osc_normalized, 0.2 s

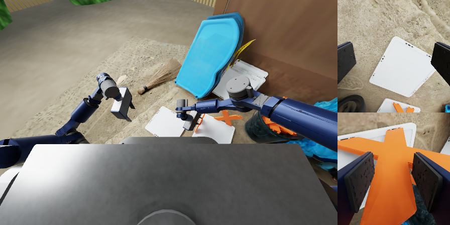R 461 -232 144, 27 -54 -80, 73 -42 54, 41. L 449 243 275, 0 -5 -100, 100 -8 1, 86. Base. Camera 119 -2 906, 47 0 -88, 0 -100 0

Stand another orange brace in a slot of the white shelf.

[0.001, 0.001, -0.017, 0.000, 0.000, 0.000, 1.00, 0.000, 0.000, 0.000, 0.000, 0.000, 0.000, -1.00, 0.000, 0.000, 0.000]
